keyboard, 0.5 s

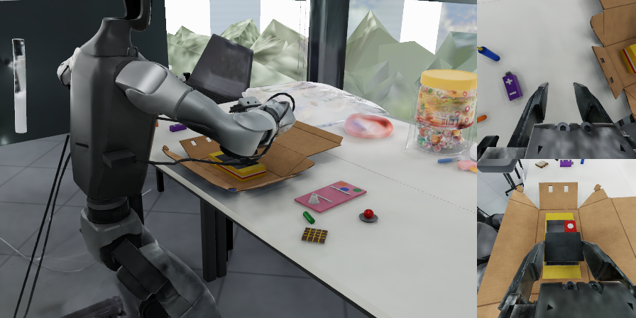R 8 407 1099, -45 61 65, 82 1 57, 56. L -169 415 1348, 62 78 7, 24 -10 -97, 39. Camera 479, 0 37 93, 100 1 0

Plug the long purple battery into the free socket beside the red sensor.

R> x16 L> a33 f16 w49 i8 q17 l5
